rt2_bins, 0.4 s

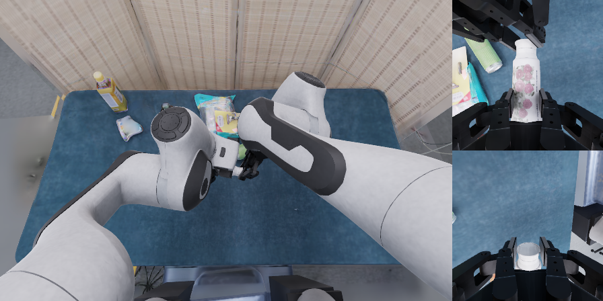R 411 -43 208, -29 37 -88, -91 18 38, 29. L 425 36 224, 10 -20 -98, -95 27 -15, 29. Camera 195 17 894, 38 -1 -92, -5 -100 0

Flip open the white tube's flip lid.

0 126 125 125 173 122 108 255 126 133 119 93 136 142 255
